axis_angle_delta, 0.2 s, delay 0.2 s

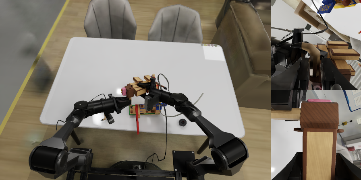R 319 17 254, 46 83 -33, 54 4 84, 31. L 257 74 241, 38 -90 -21, 75 44 -49, 13. Camera -101 13 960, 51 4 -86, 7 -100 0

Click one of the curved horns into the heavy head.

right position: 0.1 -0.2 0.2; rotation: 0.59 -0.15 -0.79 0.8; gripper: 0.0
left position: -0.1 -0.1 0.0; rotation: -0.95 0.03 -0.31 0.3; gripper: 3.0
